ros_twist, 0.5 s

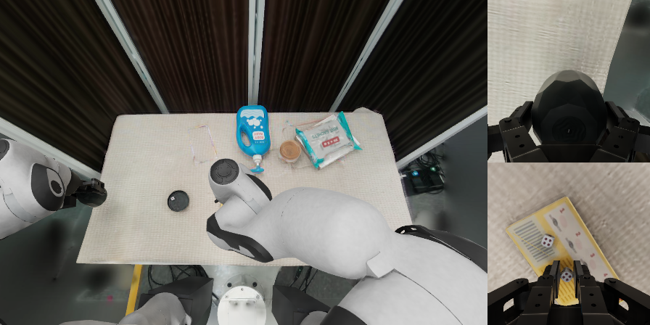R 384 77 52, -1 0 -100, -61 -79 0, 14. L 345 530 143, 0 0 -100, -28 96 0, 69. Camera 205 12 908, 37 4 -93, 10 -99 0

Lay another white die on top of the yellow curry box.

right_twist: {linear: {x: 0.000, y: 0.001, z: -0.006}, angular: {x: 0.00, y: 0.01, z: 0.01}}
right_gripper: {position: 0.000}
left_twist: {linear: {x: 0.000, y: 0.000, z: 0.000}, angular: {x: 0.00, y: 0.00, z: 0.00}}
left_gripper: {position: 0.030}
